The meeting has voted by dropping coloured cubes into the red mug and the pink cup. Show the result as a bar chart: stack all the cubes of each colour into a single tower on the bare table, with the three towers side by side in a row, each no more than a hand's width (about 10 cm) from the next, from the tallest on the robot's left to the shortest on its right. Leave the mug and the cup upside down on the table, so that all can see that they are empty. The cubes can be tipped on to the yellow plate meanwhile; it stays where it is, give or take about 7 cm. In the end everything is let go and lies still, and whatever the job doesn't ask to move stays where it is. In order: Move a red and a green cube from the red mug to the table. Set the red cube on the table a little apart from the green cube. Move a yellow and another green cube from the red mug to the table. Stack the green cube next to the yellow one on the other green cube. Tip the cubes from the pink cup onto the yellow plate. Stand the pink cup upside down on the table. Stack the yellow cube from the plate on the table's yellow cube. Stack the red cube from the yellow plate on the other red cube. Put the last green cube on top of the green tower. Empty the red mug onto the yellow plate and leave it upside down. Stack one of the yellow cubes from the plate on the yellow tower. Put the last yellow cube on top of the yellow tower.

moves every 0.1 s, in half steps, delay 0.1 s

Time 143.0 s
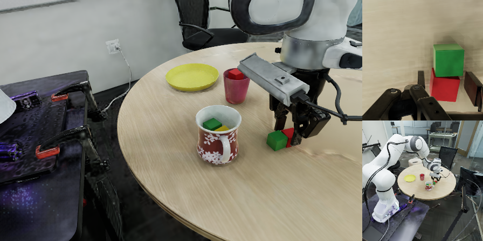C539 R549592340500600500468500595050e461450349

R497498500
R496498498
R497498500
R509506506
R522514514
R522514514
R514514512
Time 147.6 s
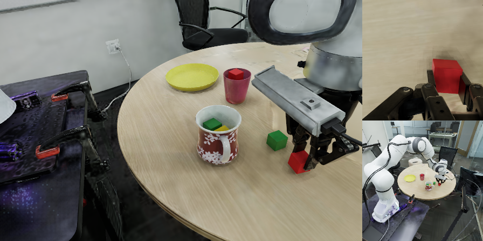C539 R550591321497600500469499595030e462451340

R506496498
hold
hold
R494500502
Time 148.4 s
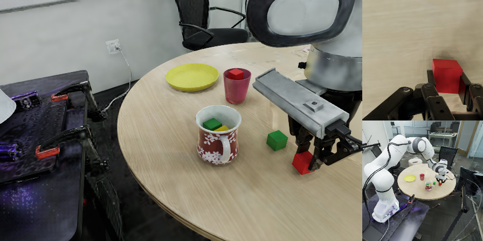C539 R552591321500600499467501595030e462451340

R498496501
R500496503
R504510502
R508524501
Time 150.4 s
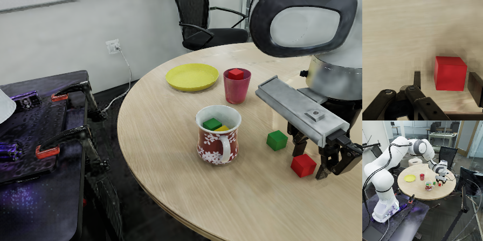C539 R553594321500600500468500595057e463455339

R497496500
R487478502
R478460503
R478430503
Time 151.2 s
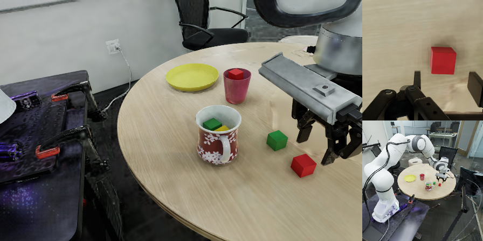C539 R553583321501600502469499595057e460447339

R419452520497546502485
R411452526496554501488
R407450528496558501500
R406450526494560499500
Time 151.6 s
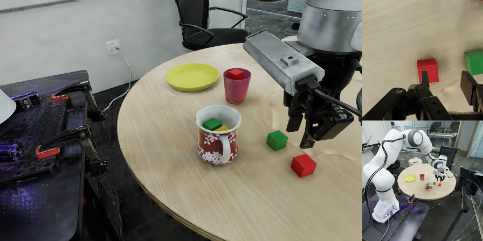C539 R545577325498600502488498599042e455439343

R405450525495562496500
R404456523494562495500
R404460523494562495500
R404464523495562496500
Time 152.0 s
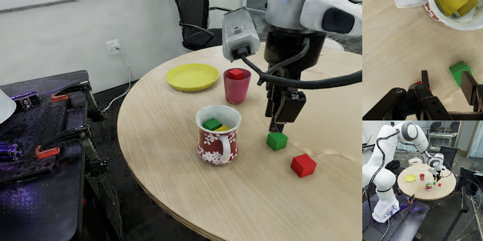C539 R534571329498600502517499599042e448430347

R407468524497562495500
R413472522497562495500
R420476519495558493500
R439482511495546493500
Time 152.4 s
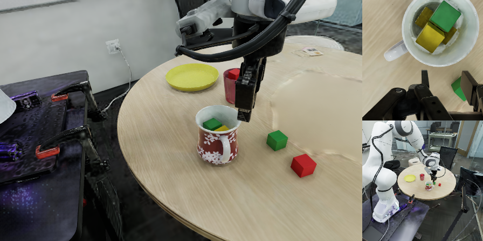C539 R521568334497600502547500588042e440422351

R448486509495542493500
R456490506497542495500
R459492504497540495500
R470494502497530495500
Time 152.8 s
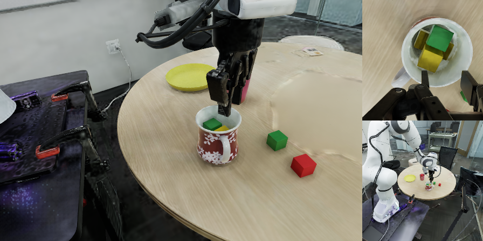C539 R515567336497600502562500578042e436419352

R474496501495530493500
R476498500495532493500
R474498501495536493500
R477498502497532495500
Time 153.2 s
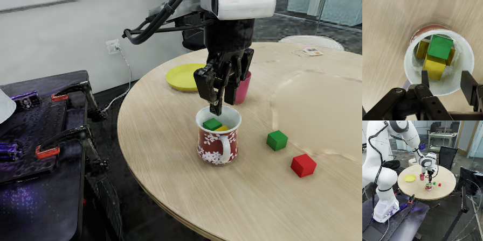C539 R512567337498600502572501570042e435418353

R481502501497538495500
R487506499497546495500
R489504495495536493500
R493504493494524495500
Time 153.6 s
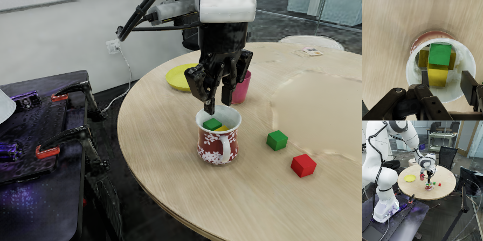C539 R511568338498600503582500557042e434418354

R493502490494514495500
R496502491494510495500
R496502491494508495500
R496502491494508495500
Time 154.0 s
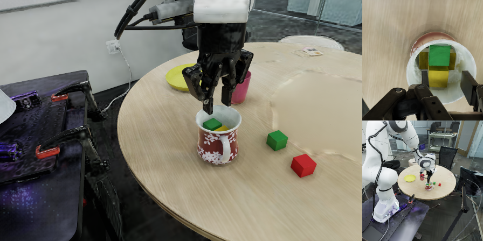C539 R511568338498600502584500554042e434418354

R494502495495506496500
R495502496
hold
hold
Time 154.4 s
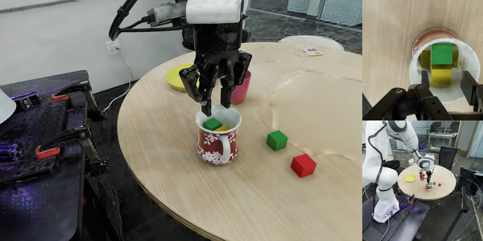C539 R510568337500600500586500551042e434418355

hold
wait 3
R507518503
R515538504500496500500
R515556504
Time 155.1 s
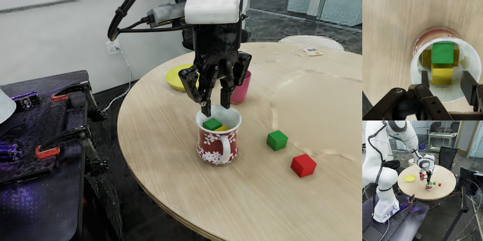C539 R510569337500600500586500551042e434419355

R514570502
R513570498
R515566497
R513554498
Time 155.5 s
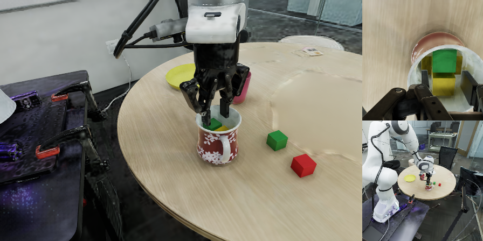C539 R510577338500600499586500551042e439423357

R512544499
R510532500
R507522500
R507516500
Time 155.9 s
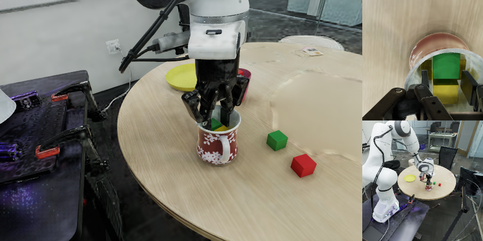C539 R510581337500600498586500551042e442426357

R507514500
R506514501503496500460
R506514501503496500460
R507512500503498500461
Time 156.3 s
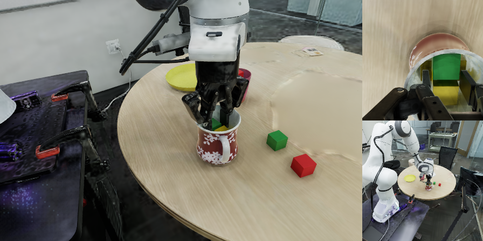C539 R510581338500600499586500552030e442426357

R507508500503498500470
R506508501501498502470
R506508501501498502470
R503508500
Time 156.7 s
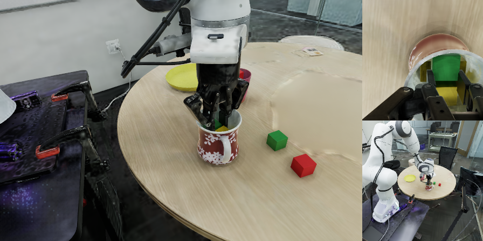C539 R511581337500600500585500552030e443426356

R503508500
R501508502
R500508500
R495506503
R491506508
R491506508
R491504508
R490494510
R488482511
R486470512
R484456511
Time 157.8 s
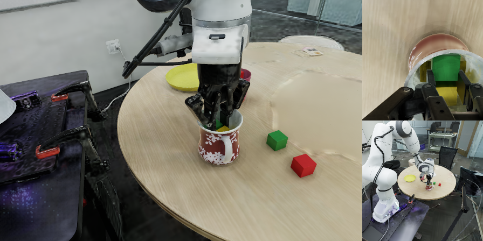C539 R511581337501600500585499553030e443426356

R488448511
R487444509
R485450506
R481460504
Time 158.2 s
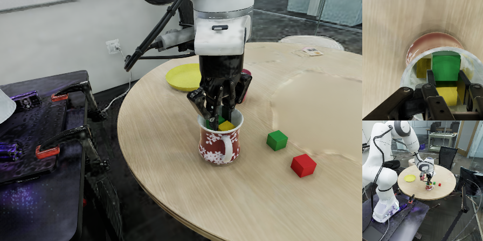C539 R512578338502600500584499554030e441425357

R478468503
R476474504
R476476504
R476476504
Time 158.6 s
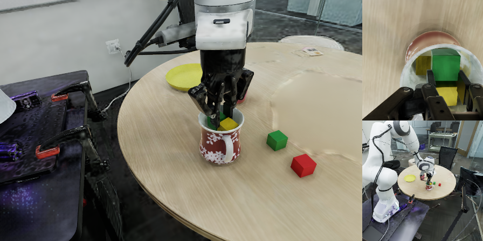C539 R513577338502600500584499554030e440424357

R479478505
R483482504
R488490504
R494496502
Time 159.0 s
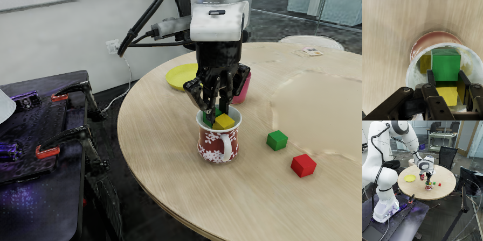C539 R510574339500600500585500553030e438422357

hold
R502504499
R504504499
R504504499
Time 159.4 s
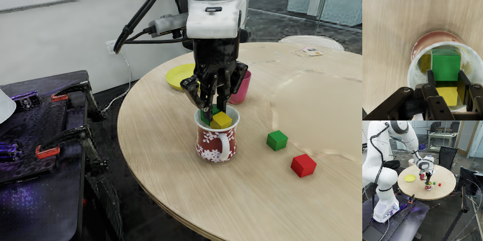C539 R509573339500600500585500553030e437421356

R504504499
R504504499
R504504499
R504504499
R504504499
R504494499
R502484499
R502468499
R500450500
R502436503
R502426506503496498490
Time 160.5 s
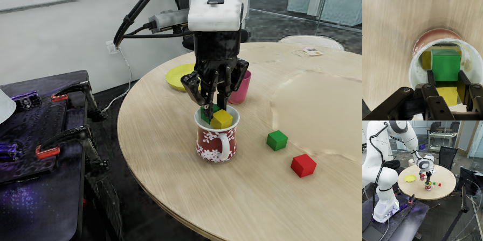C539 R510570338499600499585502553030e435420356

R509440513503482498490
R515458519503468498490
R522476524503456498490
R531486527504450499490
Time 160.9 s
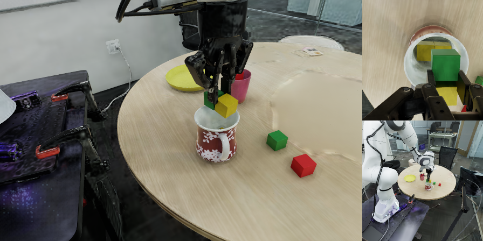C539 R512563340500600499580501560030e431416355

R539490529503446500490
R547490528503444500490
R554496526502444499490
R556502524502444499490
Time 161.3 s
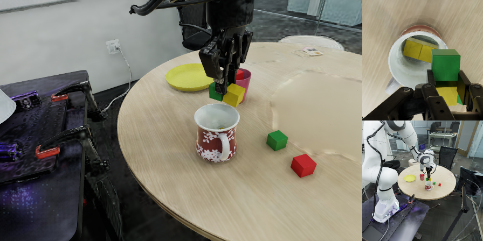C539 R516561345500600499563501578030e431416355

R559510525502444499490
R560516524503442500490
R560524524503442500490
R562530523501442502490
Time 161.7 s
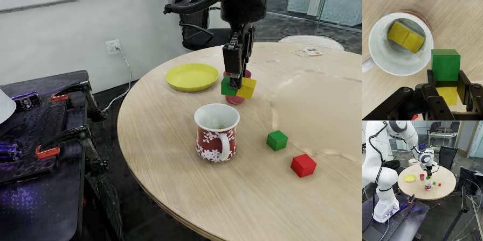C539 R524562350500600500536500593030e435420356

R558538523500444500490
R555546523502444499490
R549558522502444499490
R547566518502442499490
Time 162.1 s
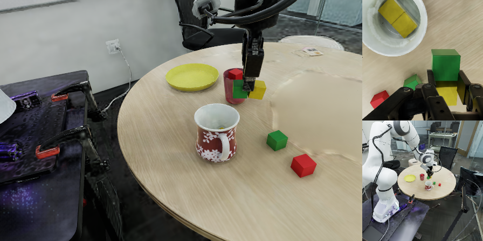C539 R529567354499600499511501599030e441425357

R545574512503446498490
R543576509502450496490
R541570506504458495490
R533562506503466493490
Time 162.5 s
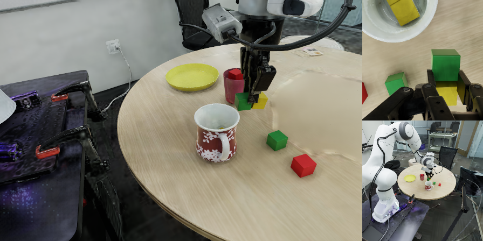C539 R531576355497600499489501599030e447431357

R528550505504472492490
R525540504504476492490
R524532503504480492490
R524526503504484492490
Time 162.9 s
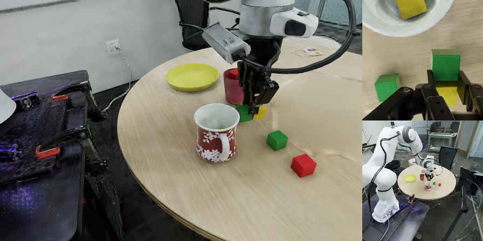C539 R532583355496600499477500597030e451436356

R523522501504484492490
R521522502504486492490
R521522502503486491490
R521518502503488491490
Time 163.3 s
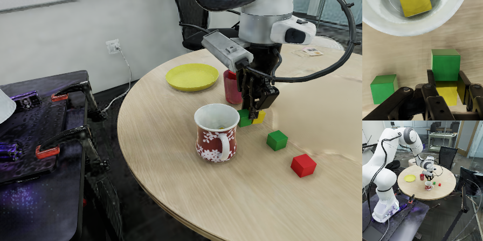C539 R532587355496600499472500596030e453438356

R521514502504490492490
R521508502503492493490
R521504502504494492490
R521502502504494492490
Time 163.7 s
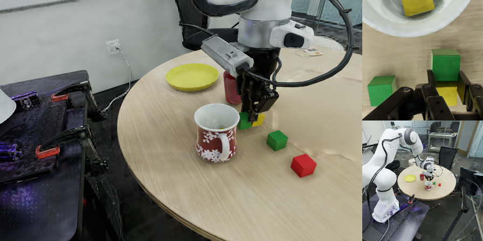C539 R532588355496600499470500595030e453439356

R521502502504494492490
R516504501503496493490
R511504502
R506502501
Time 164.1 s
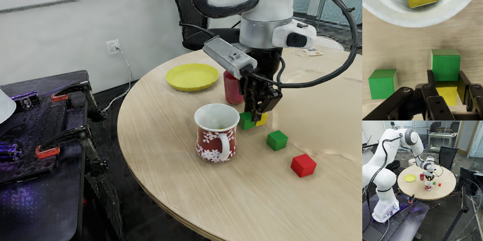C539 R534588355499600500468500595030e454439355

R502502503
hold
hold
hold
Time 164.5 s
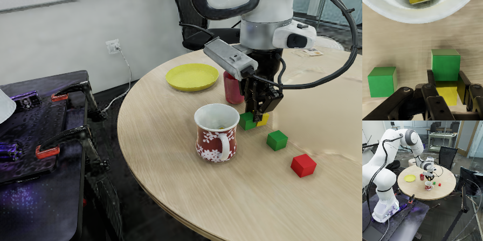C539 R534589356500600500467500594030e454440355

hold
R500512500
R503524500
R503524500
R503518500
R501510502
R503506500
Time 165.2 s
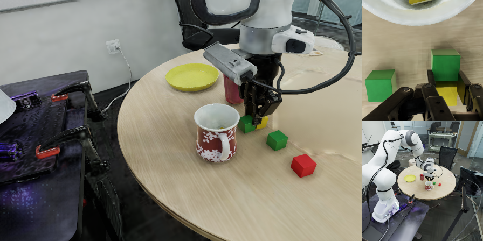C539 R534591356500600500467500594030e455441355

R503506500500500500520
R503506500500500500520
R503506500500500500520
R501504502500502500514
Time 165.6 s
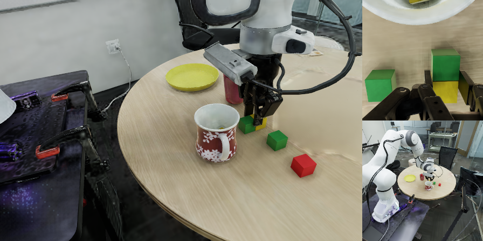C539 R534591356500600500467500594040e455441355

R501502502501502502506
hold
R498496501
R497496502
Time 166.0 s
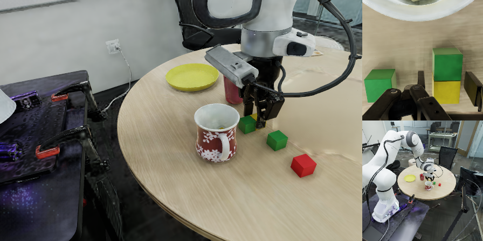C539 R535592356500600500467501594050e456442355

R494496502
R494496502
R496496501
R496496501
R474504494
R455514488
R456512486
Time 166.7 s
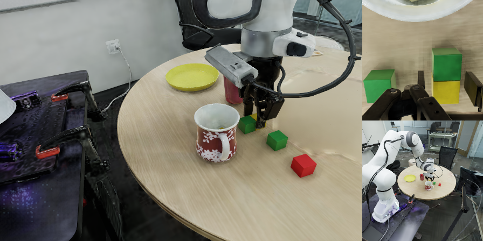C539 R534593356499600500468500595050e456442355

R469506490
R484496494
R493492497501498494500
R494490499501498494460
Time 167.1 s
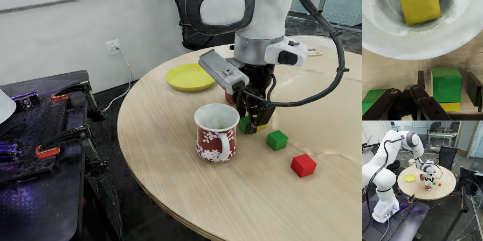C539 R530595355497600500469499595050e456442355

R496490498501498494460
R493492497499498496460
R494494499500498497462
R497498500499498498470
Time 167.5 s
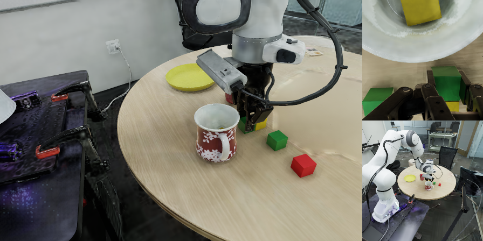C539 R530594354499600500468500595030e455441354

R500500500500500500470
R502500499500500500470
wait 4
R493490497
R482476495
R482456495
